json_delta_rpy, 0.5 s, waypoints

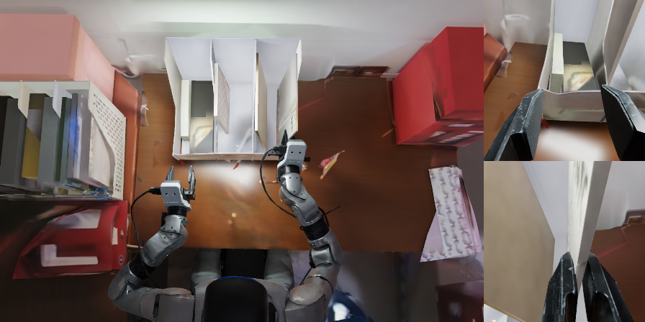R 434 -123 150, 97 2 -26, -1 -99 -11, 5. L 327 161 153, 97 -2 -25, 0 -99 11, 45. Camera 159 -3 1176, 19 0 -98, 1 -100 0

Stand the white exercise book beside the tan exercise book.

{"right": {"position": {"x": -0.4, "y": 2.8, "z": -6.9}, "rotation": {"roll": -0.6, "pitch": 0.0, "yaw": 0.2}, "grip": 0.00}, "left": {"position": {"x": 0.0, "y": -0.2, "z": 0.0}}}
